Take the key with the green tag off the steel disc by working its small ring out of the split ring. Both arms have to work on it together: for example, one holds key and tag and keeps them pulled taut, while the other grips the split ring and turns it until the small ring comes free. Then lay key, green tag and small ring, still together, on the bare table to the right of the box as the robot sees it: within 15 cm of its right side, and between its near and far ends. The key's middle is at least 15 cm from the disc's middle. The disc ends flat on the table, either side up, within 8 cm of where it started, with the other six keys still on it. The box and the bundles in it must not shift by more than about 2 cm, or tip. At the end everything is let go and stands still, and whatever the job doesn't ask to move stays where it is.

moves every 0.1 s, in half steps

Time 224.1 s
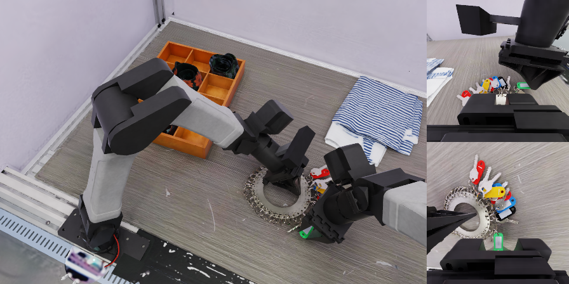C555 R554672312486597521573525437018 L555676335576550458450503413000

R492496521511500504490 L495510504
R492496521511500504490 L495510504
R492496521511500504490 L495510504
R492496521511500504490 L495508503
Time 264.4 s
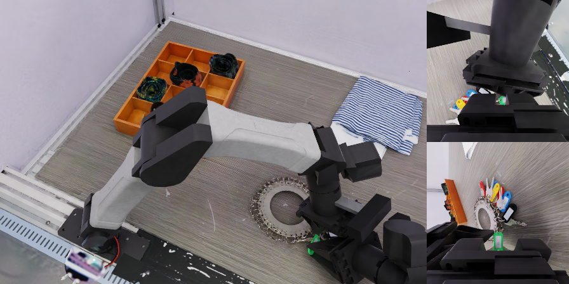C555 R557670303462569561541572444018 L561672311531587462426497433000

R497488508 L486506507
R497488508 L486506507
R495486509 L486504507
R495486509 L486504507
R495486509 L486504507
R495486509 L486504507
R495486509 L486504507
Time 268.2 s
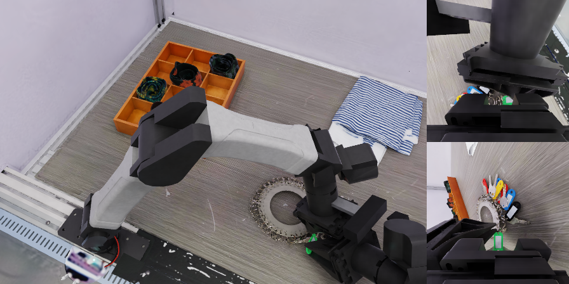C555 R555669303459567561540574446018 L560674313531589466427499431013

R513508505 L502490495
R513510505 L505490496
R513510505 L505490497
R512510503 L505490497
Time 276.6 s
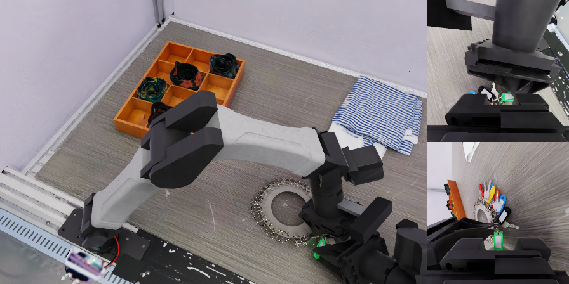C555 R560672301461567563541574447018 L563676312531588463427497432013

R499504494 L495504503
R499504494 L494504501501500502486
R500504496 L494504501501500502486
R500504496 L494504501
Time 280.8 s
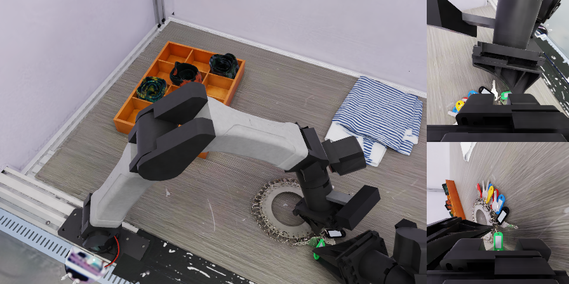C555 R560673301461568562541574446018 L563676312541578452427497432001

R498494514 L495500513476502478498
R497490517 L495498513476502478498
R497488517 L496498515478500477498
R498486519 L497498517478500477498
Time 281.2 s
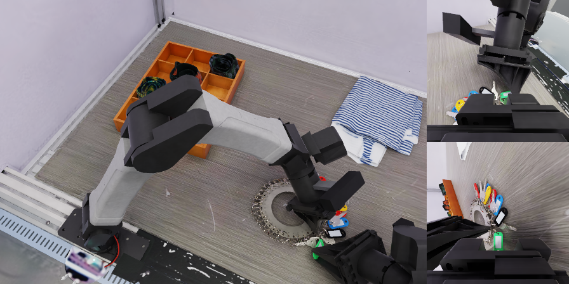C555 R560674302461569561541573444018 L562676313550564441426496433001

R498486519 L498498519478498477498
R497484521 L498496519478498477498
R497482521 L497496521478496477498
R498480523 L498496523479496479498
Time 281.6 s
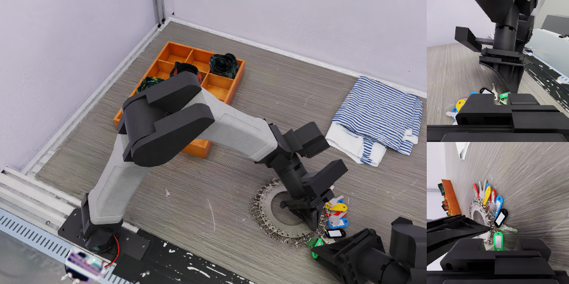C555 R560675302461569561541572444018 L562676314555550434425497434001

R496480524 L499494525479494479498
R497480526 L500494524477494480498
R499482525 L501494526474494479498
R499482525 L505494524474494479498
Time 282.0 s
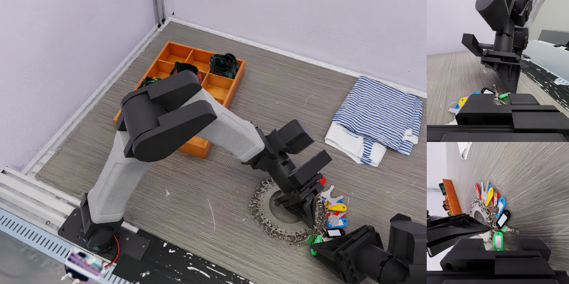C555 R560674304460569561541573445018 L561676315561536430425497434001

R500482522 L505494524474496479498
R499484521 L506494522481496483498
R499484521 L508494521484496485498
R500484518 L507494519491496491498
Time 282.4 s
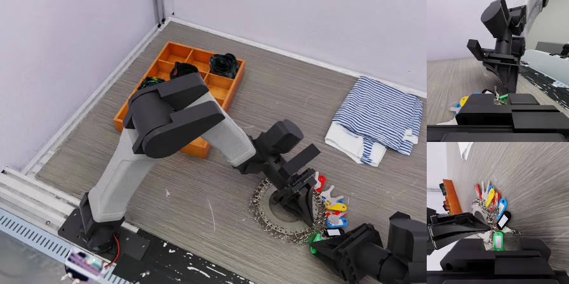C555 R559674305460569561541573445018 L560676316564521426425496434001

R500484518 L507494519495496494498
R499482516 L506494517
R499484516 L506494517
R501484515 L505494515
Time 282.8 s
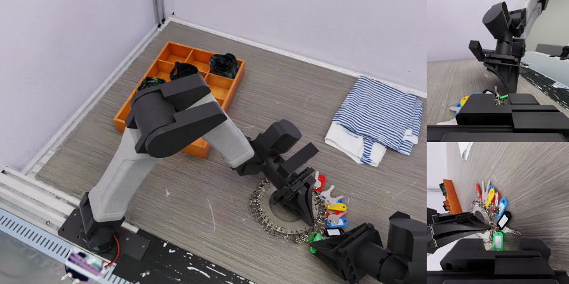C555 R559674305460568561541573445018 L561676317565520426425496433001

R501484515 L505494515
R501484515 L505494515
R501484515 L505494515
R501484515 L505494515
R501484515 L505494515
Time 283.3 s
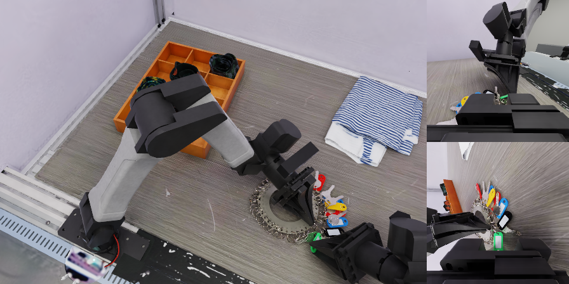C555 R559673305460568561541573445018 L561675317565519427426496433001

R500486513 L504496513
R500492509 L504498509
R500498504 L504498503
hold
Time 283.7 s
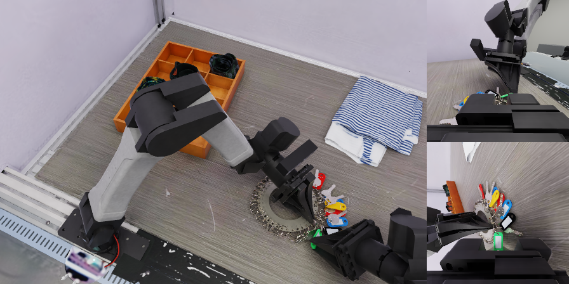C555 R559672307460568562540574446018 L561675318566519427426497432001

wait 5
L504498503
L504498503
L503498501
hold
hold
hold
R501498502499500498490 L503494501
R501498502498502496490 L503494501
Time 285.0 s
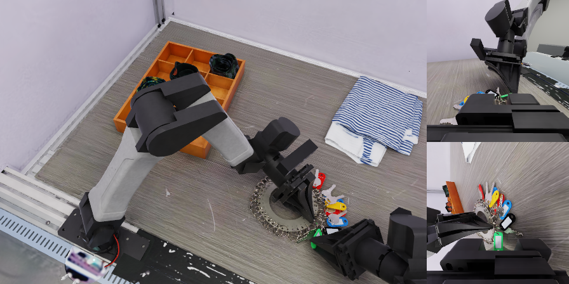C555 R559672307461568562541573446018 L561675319566519427427497432001

R500500500494504492490 L501488502499500498499
R499506498489506487490 L499484498496500497499
R500508496488508484490 L501480497496500495498
R505512496484510481490 L500476496495502494499
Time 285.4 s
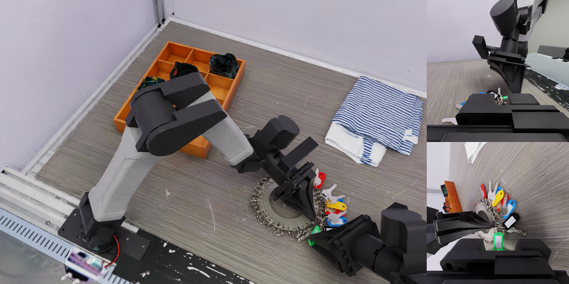C555 R558671308465570562544571445018 L562674319567518428427496432001

R507516492482512480490 L497474495494502492498
R508520489480512481490 L495474494494502492499
R507522488481512478490 L494476492493504490498
R509522487481512478490 L493476490493504490499
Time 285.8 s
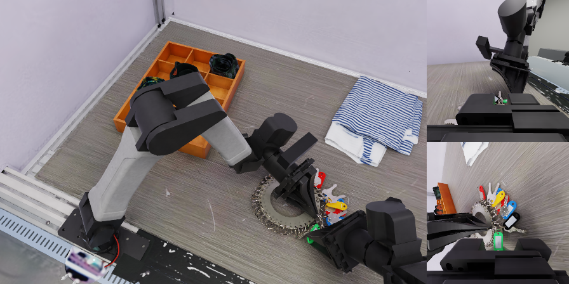C555 R557671309475577559549563439018 L562672320568514428428495431001

R508520489481512478490 L493476490495504489499
R509522487481510478490 L493472490497504488499
R509522487480510476490 L495472489497506488499
R509520487480510476490 L495472489495506489498
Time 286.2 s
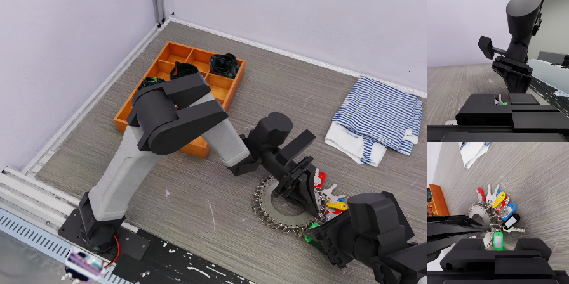C555 R556671310486582556552554434018 L562670320569510428429494430001

R509520487480510476490 L493472490497506488498
R508522485480508476490 L494470487496506487499
R508522485481508478490 L496466487497508484499
R507522483480506476490 L495464485497508484499
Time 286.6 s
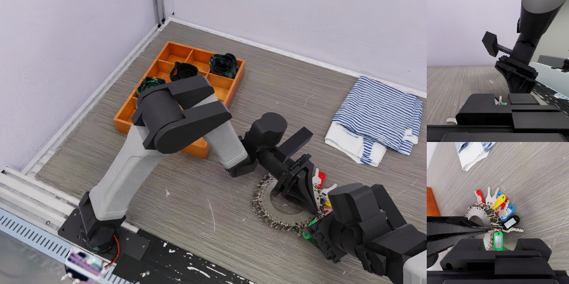C555 R556671312497585552555545430018 L562670321570507429430491429001

R506522484480506476490 L496458482498508481499
R506522484480506476490 L495454480499510480499
R506522484481506478490 L495452480500510478499
R507522481482504480490 L498450481500510478499
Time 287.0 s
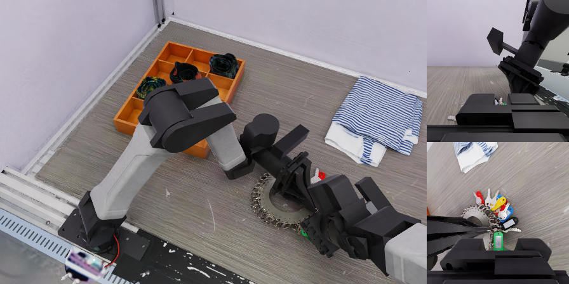C555 R555672313508588548558535426018 L561669322571502430430488429001

R507524481481504484490 L499450479503510479499
R506524480483502488490 L499448479505510478499
R506522480487502491490 L500448478508510479498
R508524479488500494490 L500450478508510480498
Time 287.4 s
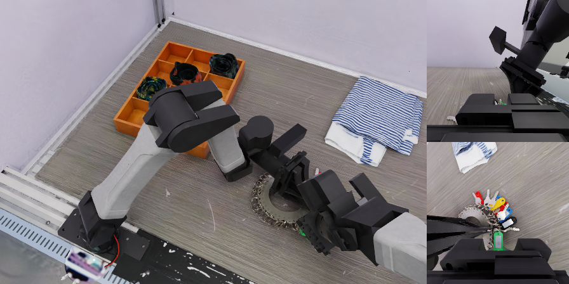C555 R555671313513588545559530425018 L561669322571500430430487429001

R508524479489500496490 L500450478510510480498
R508524479488500497490 L503452479510508480498
R508524479488500497490 L503452479510508480498
R508524479488500497490 L501454479510510480498
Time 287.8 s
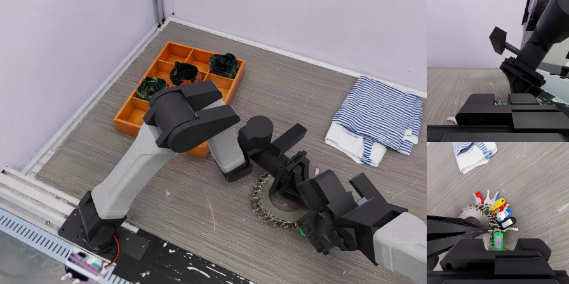C555 R555671313514588545559530425018 L561669322571499430430487429001

R508524479488500497490 L500454478511510481498
R508526479488500497490 L500454478511510481498
R508526479488500497490 L501454479511508481498
R508526479488500497490 L501456479511508481498
R512526474488496497490 L502458481509508482498
R515526471487494495490 L499462485510508484498
R525528464484488494490 L500468491509506487498
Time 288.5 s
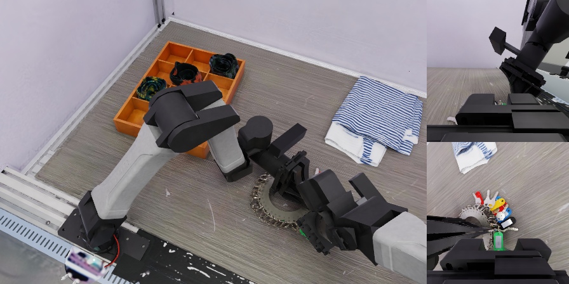C555 R555671313514588545559530425018 L561669322571499430430487429001

R529530455481482493490 L498474496508504489498
R538532449479478492490 L496480502506502490498
R541534443478476491490 L496484502505502493498
R539534443480480490490 L495486504506502495498
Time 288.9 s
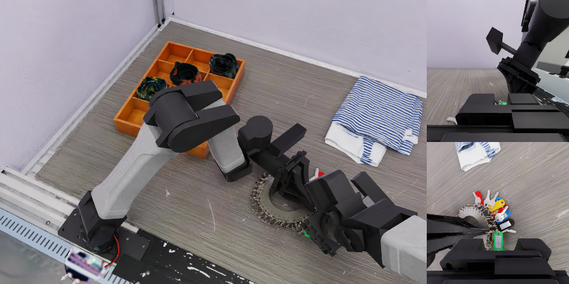C555 R557672313511589545564528429018 L561669322571499429430488430001

R535532443480480490490 L495488504505500496498
R534530442478478491490 L495490509
R534530442478482491490 L495490509
R534530442478480491490 L495490509503498496498
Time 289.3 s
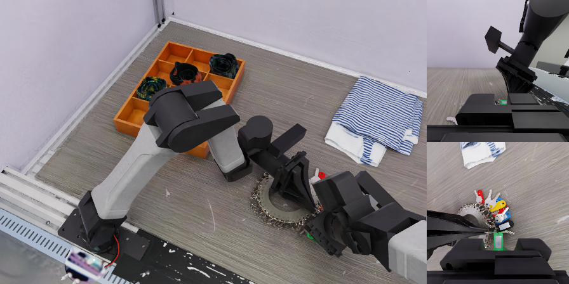C555 R558671312508588546570528434018 L561669322570499429430488430001

R533530440475476490490 L495492509
R535530439475474490490 L495492509
R534528437475472490490 L495494509
R532528438476476492490 L495494509504498498498
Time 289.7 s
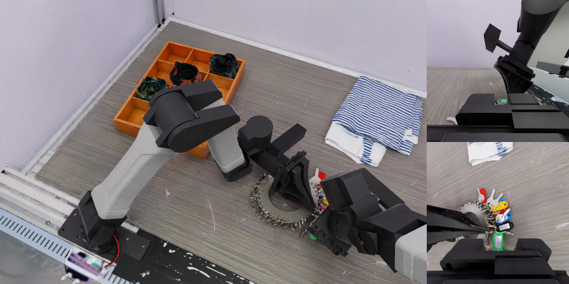C555 R559671311504589546575528440018 L561669322570499429430488430001

R532530438476478492490 L495494509
R529532440478484491490 L495494509
R527534441478488491490 L495492509
R527534441478492491490 L495492509
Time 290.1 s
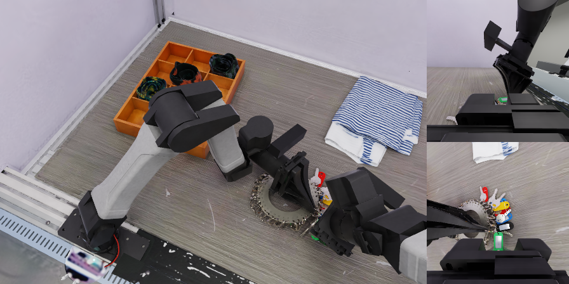C555 R559671311501589546579527445018 L561669322570500429430488430001

R526532443478494491490 L495490509
R526532443478496491490 L495490509
R526532443478496491490 L495490509
R526532443478496491490 L495490509
R526532443478496491490 L495490509
R526532443478496491490 L495490509
R528532442478496491490 L497490508
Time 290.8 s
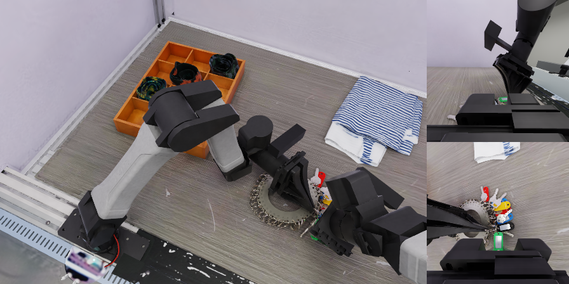C555 R559671311500588547580528447018 L560670323570500429430488430001

R527530445478496491490 L498488505
R528528447477498489490 L499488507
R526528448477500489490 L499486507
R527528449477500489490 L501486506
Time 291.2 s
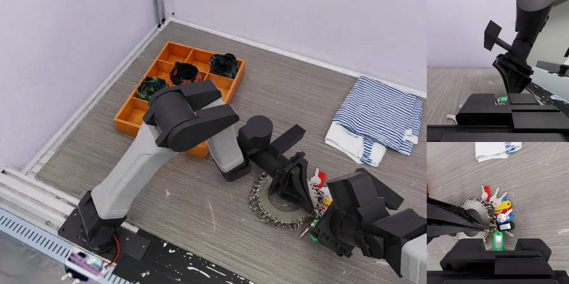C555 R559671310499588547580529448018 L560670322570500429429488430001

R527528449477500489490 L501486506
R527528449477500489490 L502484508
R527528449477500489490 L502482508
R525528450477500489490 L502478508
R525528450477500489490 L503476507502498495498
R523528451477500489490 L503474507504498494498
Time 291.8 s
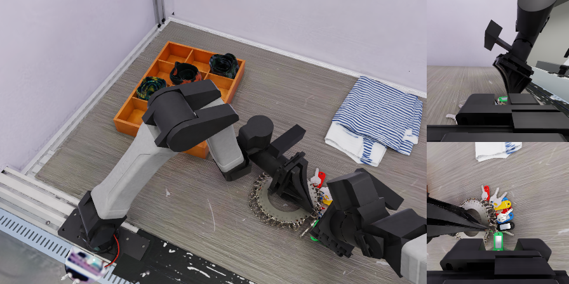C555 R559671310499588547580529448018 L560670322570501429429487430001

R523528451477500489490 L503472507503498492498
R523528451477500489490 L503468507503498492498
R521530452477500489490 L505466506505498491498
R521530452477500489490 L505464506505498491498
R520530453475500490490 L505462506505498491498
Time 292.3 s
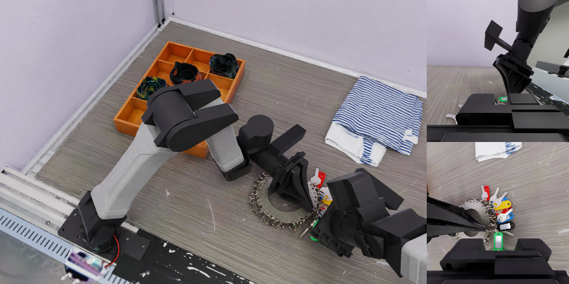C555 R559671310499588547580529448018 L560670322570501429430486430001

R520530453475500490490 L505460506506498488498
R520530453475500490490 L506458508506498488498
R519530456475500490490 L508456507507498488498
R517532456475500490490 L508456507507498488498
